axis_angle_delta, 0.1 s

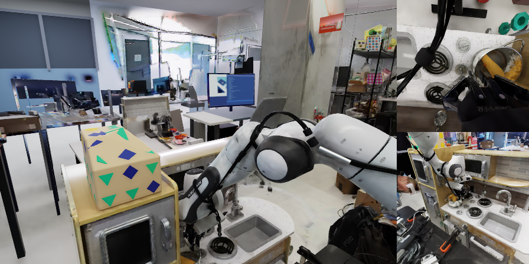R 672 142 140, 0 0 -100, -14 99 0, 27. Camera -21 553 864, 82 -51 -27, -53 -85 0

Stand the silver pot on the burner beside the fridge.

position: -0.1 -1.1 3.8; rotation: 0.96 -0.29 0.05 2.0; gripper: 2.6
